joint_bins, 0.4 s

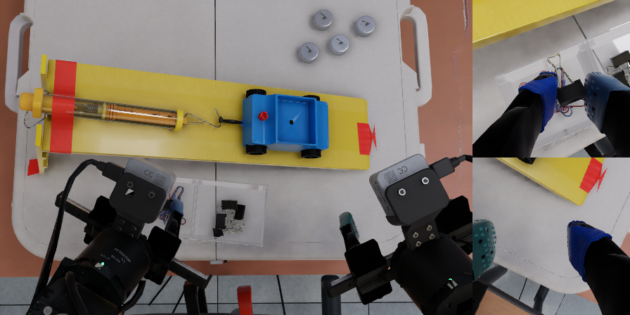R joints -20 38 -7 111 29 7 -35, 231 -161 126, 51 26 -82, 44 -90 -1, 45. L joints 6 -17 31 102 -9 3 37, 239 58 97, 56 -28 -78, -47 -88 -2, 21. Camera 204 -35 638, 16 3 -99, 1 -100 -2

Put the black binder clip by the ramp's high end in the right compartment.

128 128 128 128 128 128 128 115 115 155 149 113 145 139 148 0
